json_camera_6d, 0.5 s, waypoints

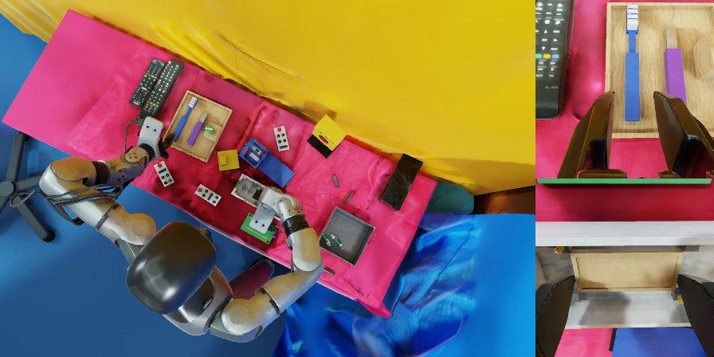R 15 66 1111, 2 11 99, -87 -49 7, 71. L -280 -128 1082, 32 -55 77, 90 44 -7, 28. Camera 1131, 0 -14 -99
{"right": {"position": [0.015, 0.066, 1.111], "rotation": [-0.499, 0.863, -0.084, -0.867, -0.494, 0.070], "gripper": 0.071}, "left": {"position": [-0.280, -0.128, 1.082], "rotation": [0.301, -0.712, -0.634, 0.897, 0.438, -0.065], "gripper": 0.028}}

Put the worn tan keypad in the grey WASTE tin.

{"right": {"position": [0.027, 0.066, 1.047], "rotation": [-0.497, 0.864, -0.083, -0.868, -0.493, 0.067], "gripper": 0.031}, "left": {"position": [-0.280, -0.128, 1.082], "rotation": [0.301, -0.713, -0.633, 0.897, 0.438, -0.066], "gripper": 0.028}}
